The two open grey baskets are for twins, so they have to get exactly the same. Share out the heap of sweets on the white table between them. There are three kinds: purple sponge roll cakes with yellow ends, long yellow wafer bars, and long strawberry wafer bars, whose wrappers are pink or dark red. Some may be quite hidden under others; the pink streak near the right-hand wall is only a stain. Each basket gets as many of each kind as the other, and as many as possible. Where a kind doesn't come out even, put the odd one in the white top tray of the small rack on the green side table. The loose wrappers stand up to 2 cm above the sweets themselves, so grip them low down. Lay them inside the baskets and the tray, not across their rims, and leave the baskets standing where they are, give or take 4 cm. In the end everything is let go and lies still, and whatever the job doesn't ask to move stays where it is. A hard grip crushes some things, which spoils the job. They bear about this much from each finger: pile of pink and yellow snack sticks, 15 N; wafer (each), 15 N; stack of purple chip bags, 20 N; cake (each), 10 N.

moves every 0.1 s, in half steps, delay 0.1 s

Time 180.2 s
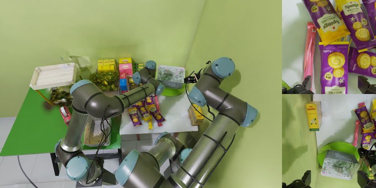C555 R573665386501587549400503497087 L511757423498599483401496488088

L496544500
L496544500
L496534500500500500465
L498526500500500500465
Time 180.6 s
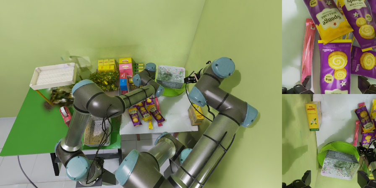C555 R573665386501587549400503497087 L511762423498599483401496488088

L498516500500500500465
L498510500
L498506500500500500473
L498504500500500500488
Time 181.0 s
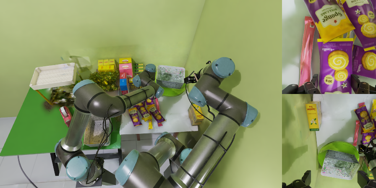C555 R573665386501587549400503497087 L511764423498599483401496488059

L498504500
hold
hold
hold
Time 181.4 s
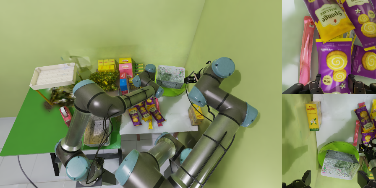C555 R573665386501587549400503497087 L511765423498599483401496488053

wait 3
L500488500
L500478500
L500468500
L502456502
L502450502
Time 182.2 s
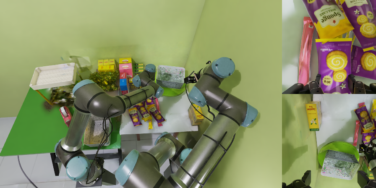C555 R573665386501587549400503497087 L511764423498599483401495488053

L502450502
L502450502
L502448502
L502448502
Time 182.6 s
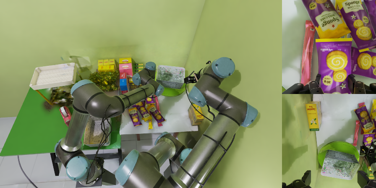C555 R573665386501587549400503497087 L511759423498599483401495488053

L502448502
L502450500
L500452496
L499458488
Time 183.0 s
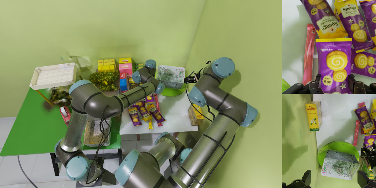C555 R573665386501587549400503497087 L511754423498599483401495488053

L496464480
L495470471
L493476465
L495482469
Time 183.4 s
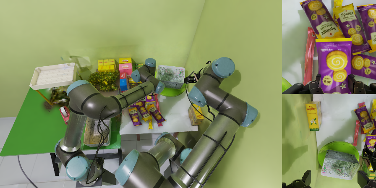C555 R573665386501587549400503497087 L510750421498599483401496488053

L495484471
L495488471
L494488473
L496490476
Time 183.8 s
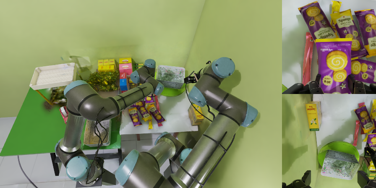C555 R573665386501587549400503497087 L509748417498599483401495488053

L496490476
L496490478
L496490480
L498490480
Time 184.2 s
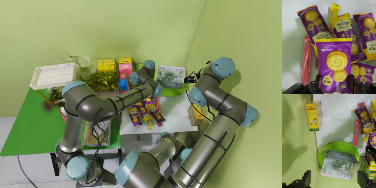C555 R573665386501587549400503497087 L508748414498599483401495488053

L498492482
L497492484
L497492486
L499492486
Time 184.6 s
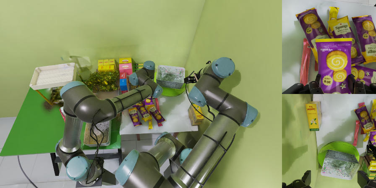C555 R573665386501587549400503497087 L508747412498599483401495488053

L499492488
L501494490
L501494490
L501494492
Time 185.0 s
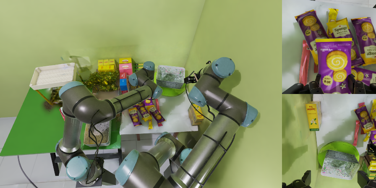C555 R573665386501587549400503497087 L507747411498599483401495488053

L499494492
L499494492
L499494492
L501494492
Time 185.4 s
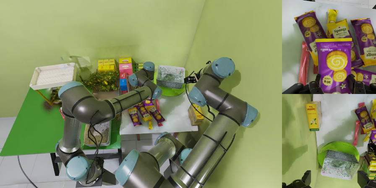C555 R573665386501587549400503497087 L507747410498599483401495488053

L501494490
L501494490
L501494490
L501494492
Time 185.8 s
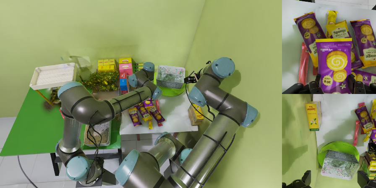C555 R573665386501587549400503497087 L507747409498599483401495488053

L501494492
L501494494
L500494496
L502494498
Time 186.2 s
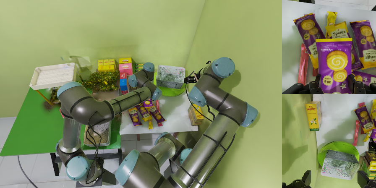C555 R573665386501587549400503497087 L507746408498599483401495488053

L502494500
L502496500
hold
hold
hold
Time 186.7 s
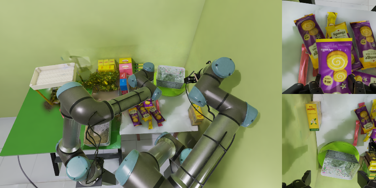C555 R573665386501587549400503497087 L507746408498599483401496488053

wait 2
L490496497
L465482491502500500500
L424464479504502500500
L373444464506502499500
L324430444508504497500
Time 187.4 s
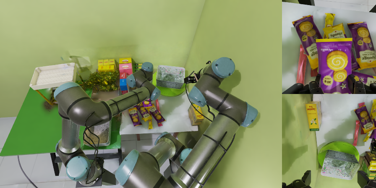C555 R573665386501587549400503497087 L503744406498599484401496488053

L280426422510506497500
L317442431508504497500
L295450411508504497500
L275462391510504499500
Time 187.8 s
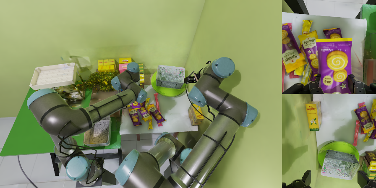C555 R573665386501587549400503497087 L481735399499599488401498489053

L317474409508504499500
L295488387510504499500
L285506368510506499500
L327510390508504499500
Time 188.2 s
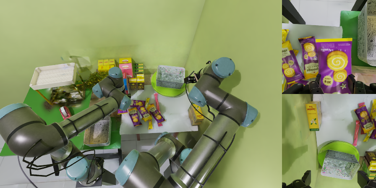C555 R573665386501587549400503497087 L454731385500600492400499491053

L317526375510504499500
L319542367510504501500
L318556359510504501500
L332566362510504501500
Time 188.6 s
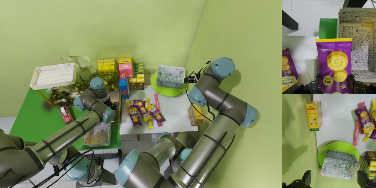C555 R573665386501587549400503497087 L435733372501600496400500493053

L358566379508504501500
L396556408506504501500
L433540440
L461524464
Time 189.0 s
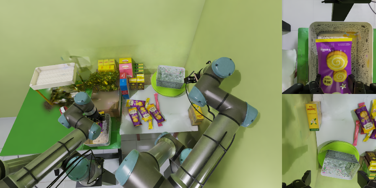C555 R573665386501587549400503497087 L417740357501600499400500494053

L480514482
L489508491
L492504495
L496504498
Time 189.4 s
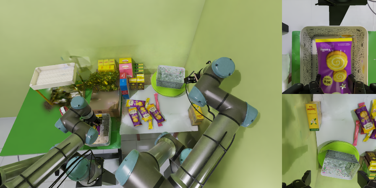C555 R573665386501587549400503497087 L414742354501600500400501495053

hold
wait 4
R497512506498498500500
R486546523492490503500
R466600543484480505500
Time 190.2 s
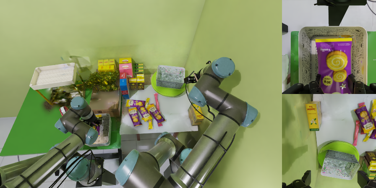C555 R573665386501587549400503497087 L413743354500600500400500495053

R436664564473470506500
R397728573463458507500
R408694558470464503500
R373732547464458501500
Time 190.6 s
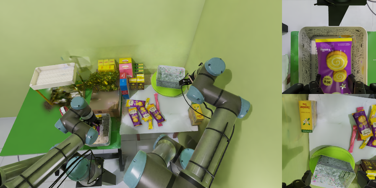C555 R567682393494591540401499485087 L413743354500600500400500495053

R401674527472468499500
R369714510466462497500
R341746484462456495500
R365702480468464495500
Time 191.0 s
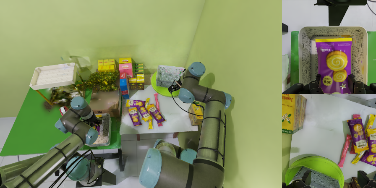C555 R553706398488596526405496470087 L413743354500600500400500495053

R350720452467458491500
R354712430467458489500
R387666440475468490500
R398652430477470490500
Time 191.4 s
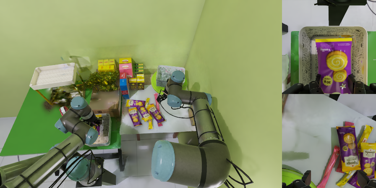C555 R535732394488599510411494455087 L413742354500600500400500495053

R423614441483476490500
R448580455489484493500
R468550471492490495500
R484528482496494498500
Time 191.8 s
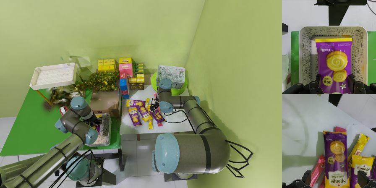C555 R525747387491600501416493447087 L413742354500600500400500495053

R493514491
R496506496
R498504498
hold
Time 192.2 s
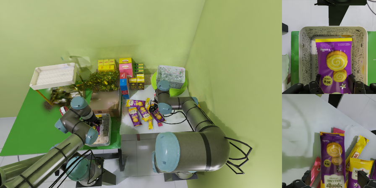C555 R524750385492600500417493445087 L413742354500600500400500495053

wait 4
R500504500 L500510500
R500510500 L500522500
R500516498500500502500 L500532500
R500522498 L500540500
R502524498 L500544500
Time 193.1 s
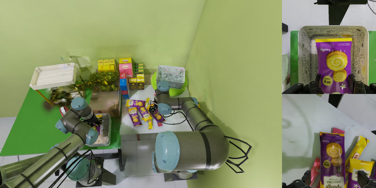C555 R524751385492600500417493445087 L413744354500600500400500495053

R502526498500500504500 L500546498
R502526498 L500546498
R500526498 L498548498
R500524500 L500548498
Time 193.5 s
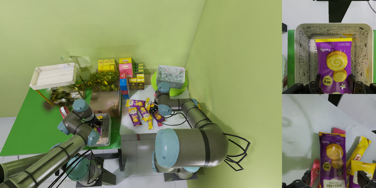C555 R524754385491600500417492445087 L413749354500600500400500495053

R500524500 L500548500
R500524500 L500548500
R500526500 L500546500
R500526500 L498546500
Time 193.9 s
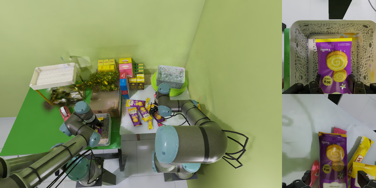C555 R524757384490600500417492445087 L414755354500600500400500495053

R500526500 L498546498
R500526500 L498548498
R500526500 L498548498
R500526502 L500548498
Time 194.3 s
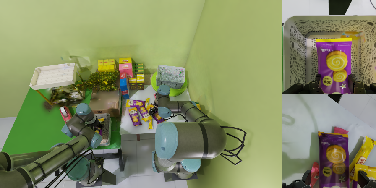C555 R524760384490600500417492445087 L413761354500600500400500495053

R500526502 L500546500
R500518502500500500471 L500546500
R500512500500500500471 L500546500
R500506500500500500471 L498546498
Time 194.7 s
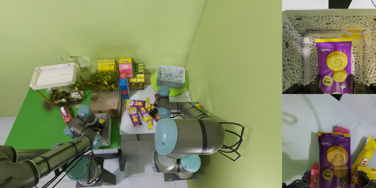C555 R524763385490600500417492445087 L414766354500600500400500495053

L498548498
R500502500500500500488 L498548498
L498548498
R500492500 L500536498500500500511
